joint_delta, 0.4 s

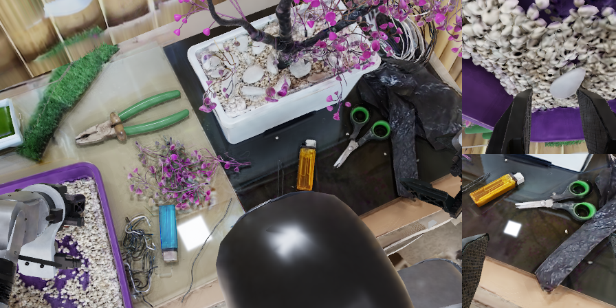R joints 25 -39 -71 -46 32 68 70, 165 -274 105, 75 34 -57, 39 -92 -3, 82. L joints -78 77 -64 4 96 -62 10, 327 198 30, 38 -25 -89, 51 86 -2, 30. Camera -8 82 761, 39 -16 -90, -39 -92 0

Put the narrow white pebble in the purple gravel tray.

L483505506498491480495499
